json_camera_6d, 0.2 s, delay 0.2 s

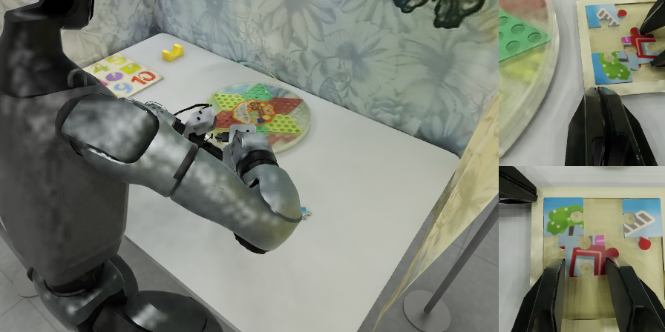R -10 26 786, 2 19 98, 100 2 -2, 28. L -56 -13 827, 82 47 33, -12 69 -71, 0. Camera 579, 0 -72 -70
{"right": {"position": [-0.010, 0.026, 0.786], "rotation": [0.021, -0.981, 0.193, 1.000, 0.017, -0.023], "gripper": 0.028}, "left": {"position": [-0.056, -0.013, 0.827], "rotation": [0.560, -0.544, -0.624, -0.117, 0.694, -0.710], "gripper": 0.000}}

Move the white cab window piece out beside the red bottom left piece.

{"right": {"position": [-0.009, 0.021, 0.779], "rotation": [0.024, -0.978, 0.206, 1.000, 0.022, -0.014], "gripper": 0.023}, "left": {"position": [-0.061, -0.009, 0.831], "rotation": [0.582, -0.542, -0.606, -0.109, 0.686, -0.719], "gripper": 0.000}}
